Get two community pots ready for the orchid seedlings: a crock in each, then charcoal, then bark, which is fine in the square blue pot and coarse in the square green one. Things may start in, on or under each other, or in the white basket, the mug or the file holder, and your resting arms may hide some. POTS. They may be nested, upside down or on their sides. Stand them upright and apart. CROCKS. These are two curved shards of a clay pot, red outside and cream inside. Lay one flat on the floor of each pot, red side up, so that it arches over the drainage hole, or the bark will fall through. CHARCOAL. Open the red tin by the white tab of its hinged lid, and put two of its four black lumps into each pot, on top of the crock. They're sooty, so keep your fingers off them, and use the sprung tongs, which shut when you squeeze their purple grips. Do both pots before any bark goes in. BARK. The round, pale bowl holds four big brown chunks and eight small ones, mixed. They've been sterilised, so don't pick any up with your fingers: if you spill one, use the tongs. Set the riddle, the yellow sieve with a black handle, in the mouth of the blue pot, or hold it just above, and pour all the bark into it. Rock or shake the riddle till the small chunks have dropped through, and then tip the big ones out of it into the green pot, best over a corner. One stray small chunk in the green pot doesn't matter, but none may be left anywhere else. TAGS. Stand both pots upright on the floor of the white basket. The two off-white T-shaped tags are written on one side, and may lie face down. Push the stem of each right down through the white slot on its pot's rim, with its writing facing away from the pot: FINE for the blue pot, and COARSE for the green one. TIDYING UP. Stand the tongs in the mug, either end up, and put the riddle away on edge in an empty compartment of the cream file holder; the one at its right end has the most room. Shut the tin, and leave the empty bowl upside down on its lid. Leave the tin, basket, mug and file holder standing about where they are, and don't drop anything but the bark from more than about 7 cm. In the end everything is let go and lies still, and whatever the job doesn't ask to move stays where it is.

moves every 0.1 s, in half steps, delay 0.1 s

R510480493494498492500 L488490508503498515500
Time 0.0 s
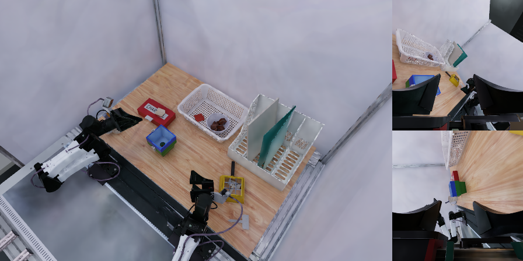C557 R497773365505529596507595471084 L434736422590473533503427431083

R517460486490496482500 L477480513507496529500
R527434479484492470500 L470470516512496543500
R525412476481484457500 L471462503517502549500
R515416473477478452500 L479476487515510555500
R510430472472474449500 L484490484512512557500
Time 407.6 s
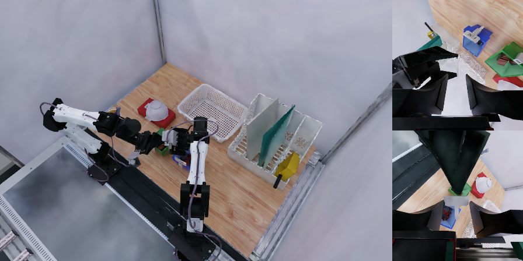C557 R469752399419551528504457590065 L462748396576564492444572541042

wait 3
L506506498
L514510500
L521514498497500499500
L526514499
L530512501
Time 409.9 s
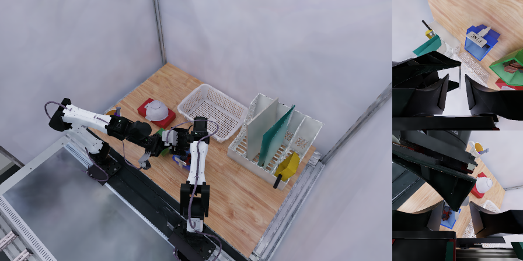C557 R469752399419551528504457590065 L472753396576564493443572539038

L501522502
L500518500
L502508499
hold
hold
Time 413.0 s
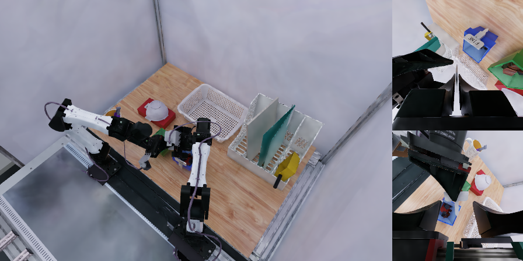C557 R474751398420551533508455589083 L472757397576565492443572540004

R542444469508530504500
R534468475497538509500
R533486488492544513500
R531496496490550514500
R533496502492554513500
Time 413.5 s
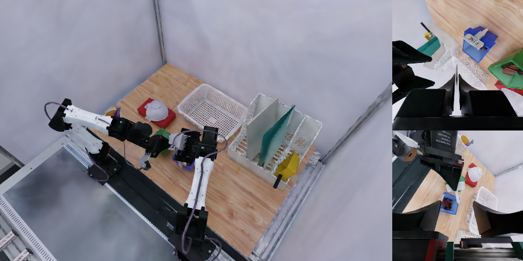C557 R481743391427547549527454585083 L472757397576565492443572540004

R533496506493556514500
R536496510495558513500
R537498511495560513500 L488500508490488507498
R538500513495562513500 L475504517481478515498
R536502514495562513500 L467504522474466522498
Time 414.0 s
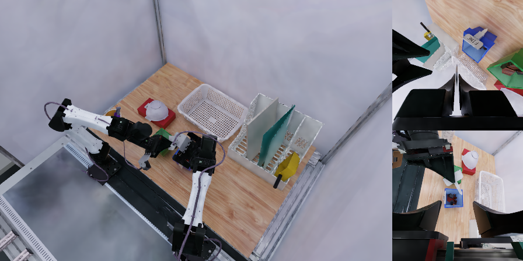C557 R486746389442547566556464575083 L471758397575566492441571538003

R533504514496560515500 L466498525470460523498
R532506515497560514500 L468498524468456524498
R532506515497560514500 L468508524469456529498
R533506514499562513489 L467516522468456531498
R533504514501562512489 L467520522469454533497
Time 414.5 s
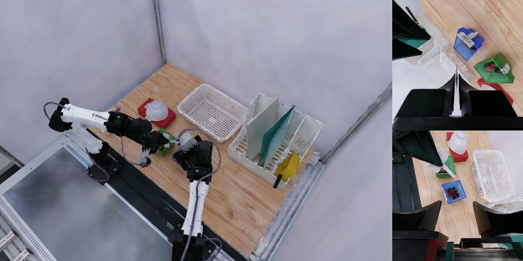C557 R491751388462551578580476555082 L465756400567574495427567513004

R535506512501564512484 L467522520469454533498
R538506513501564512491 L467520515466456532498
R538506513502564513486 L469518514466456532497
R539508512502566513491 L466518511465458534497
R538508510503566512486 L467516508465458534497
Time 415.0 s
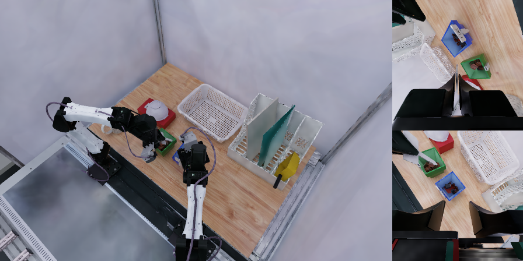C557 R495757386486556582595485527060 L460758405555583498418554482004

R538508510503566512491 L466518506464458532497
R540510509503566512486 L463518506465458534497
R540514509503566512491 L463516506464458532498
R540520509501564512486 L463514503462460533497
R539524505501564512492 L463514503462460533498
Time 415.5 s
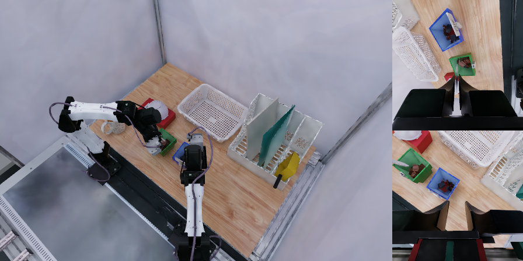C557 R500763385509561579600492494040 L455760409542590494419535453004

R540526502500562510492 L461514503464462532498
R538524499500558510500 L461514500467464530497
R534520496500550507500 L466512496472472526497
R529514497501542504500 L474510494476478521497
R526508499502534503500 L480506492481484518497
